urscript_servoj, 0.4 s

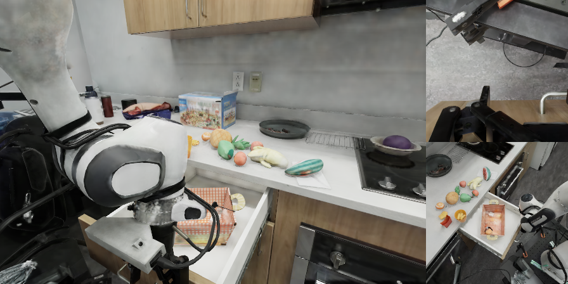R joints -15 -2 8 -167 -12 151 -13, 269 -46 127, -24 -7 -97, -29 96 0, 88. Camera 169 -334 556, 64 67 -36, 72 -69 -1
servoj([-0.2666, -0.0367, 0.1384, -2.9114, -0.2139, 2.6367, -0.2196])
rq_move(0)

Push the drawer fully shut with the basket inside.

servoj([-0.2647, -0.0527, 0.1399, -2.9198, -0.2115, 2.6344, -0.2202])
